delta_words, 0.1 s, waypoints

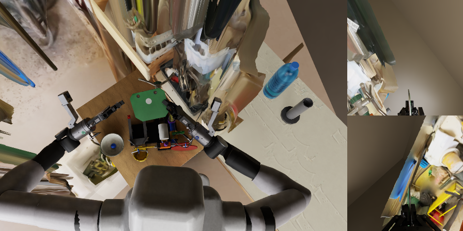R -17 939 343, -75 -34 56, 9 80 60, 3. L -185 958 339, 82 -39 41, -8 -80 -60, 23. Camera 1223, 1 95 30, 100 -1 0

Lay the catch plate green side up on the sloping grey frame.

R right 1 away 1 tipaway 0 close 3 L right 35 up 5 tipaway 0 open 1
